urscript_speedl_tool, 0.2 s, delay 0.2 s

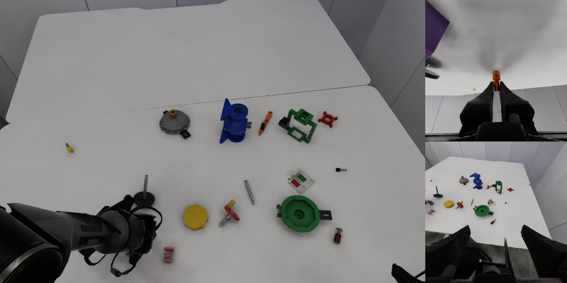R 327 464 123, -19 57 80, 96 -4 26, 100. L -260 652 262, -61 71 36, -52 -1 -86, 9. Camera 688, 0 80 60, 100 0 0

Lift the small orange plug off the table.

speedl(in_tool([0.000, 0.000, 0.000, 0.00, 0.00, 0.00]), a=5) # right
rq_move(0) # right
speedl(in_tool([-0.018, -0.038, -0.113, 0.08, 0.34, -0.35]), a=5) # left
rq_move(255) # left
